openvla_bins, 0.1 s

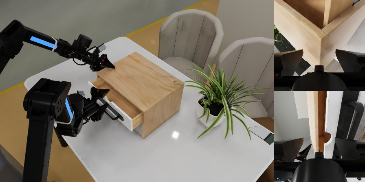R -132 31 1029, 60 -39 69, -16 79 59, 80. L -138 -114 1190, 83 39 40, -48 14 87, 75. Camera 956, -1 -71 -71

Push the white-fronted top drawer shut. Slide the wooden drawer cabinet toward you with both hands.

136 122 133 128 128 128 240 128 129 128 128 128 128 187
